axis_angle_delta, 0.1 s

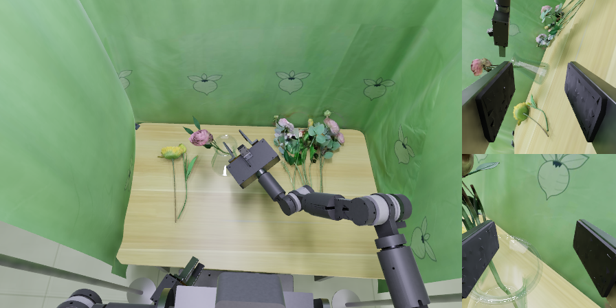R 580 42 226, 81 57 -17, 59 -76 28, 61. L 173 140 126, 88 -47 -7, -26 -36 -90, 39. Camera 39 35 1246, 43 1 -90, 5 -100 1

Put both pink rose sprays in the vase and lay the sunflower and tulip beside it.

right position: 1.7 -3.6 0.4; rotation: -0.35 0.61 -0.71 9.8; gripper: 6.0
left position: 0.0 0.0 0.0; rotation: 0.88 -0.47 -0.07 0.1
